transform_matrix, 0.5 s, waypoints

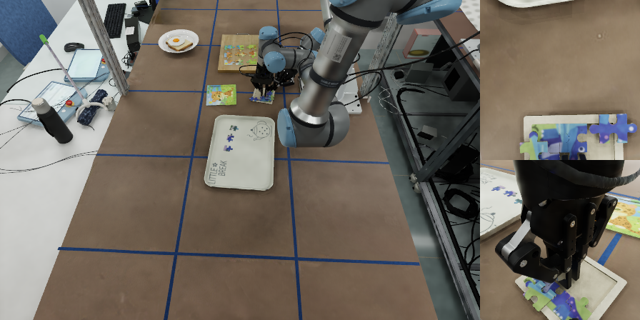R 247 -23 18, 64 42 -64, 55 -84 0, 0. L 302 18 17, 1 0 -100, 98 -21 1, 14. Camera 375 1115 984, 3 -59 -81, -100 -3 -1
right matrix: 0.538 0.548 0.640 0.247 0.354 -0.836 0.418 -0.023 0.765 0.002 -0.645 0.018; gripper: 0.000
left matrix: 0.210 0.978 0.008 0.302 0.978 -0.210 -0.002 0.018 0.000 0.008 -1.000 0.017; gripper: 0.014

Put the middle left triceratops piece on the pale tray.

right matrix: 0.538 0.549 0.640 0.247 0.355 -0.836 0.418 -0.023 0.764 0.002 -0.645 0.018
left matrix: 0.210 0.978 0.009 0.302 0.978 -0.210 -0.001 0.019 0.001 0.009 -1.000 0.016; gripper: 0.000
